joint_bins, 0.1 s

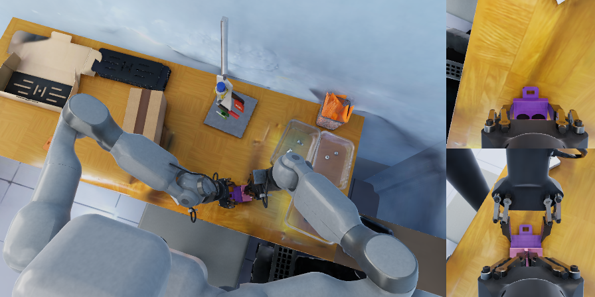R joints 40 30 -103 107 25 -6 -52, 336 -181 38, -16 32 -93, 89 45 0, 6. L joints -16 -76 89 -108 79 -26 38, 323 -153 14, 20 -43 -88, 90 43 0, 58. Camera 123 -169 1282, 26 9 -96, 31 -95 0

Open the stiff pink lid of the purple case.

124 126 129 117 135 145 124 7 128 128 128 128 128 128 128 48
